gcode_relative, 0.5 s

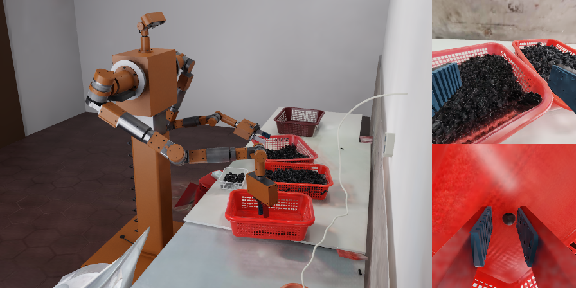R 607 -170 54, 9 5 -99, 76 -65 4, 24. L 470 393 178, 93 1 -36, 1 -100 2, 88. Camera 954 -1673 916, -33 88 -34, 94 35 0

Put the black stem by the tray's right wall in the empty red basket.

T1 G91 G1 X-30.9 Y43.1 Z92.3 A2.5 B2.0 C17.0 S22.7
